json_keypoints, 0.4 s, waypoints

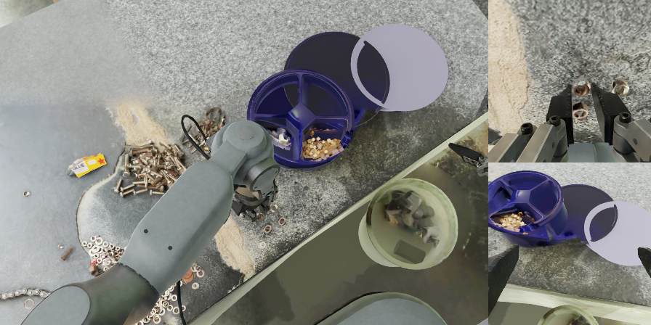R 295 -331 245, 77 20 -60, 25 -97 0, 100. L 365 23 15, -21 -3 -98, 14 -99 0, 17. Camera 217 141 1009, 25 -14 -96, -48 -88 0
{"right": {"points": [202.3, -355.4, 316.6, 280.2, -273.1, 244.6, 310.3, -389.7, 244.6]}, "left": {"points": [390.6, 26.5, 132.6, 367.8, 4.7, 15.4, 362.5, 41.3, 15.4]}}

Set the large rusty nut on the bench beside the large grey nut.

{"left": {"points": [391.4, 24.4, 133.6, 369.7, -4.5, 16.4, 362.4, 46.1, 16.4]}}
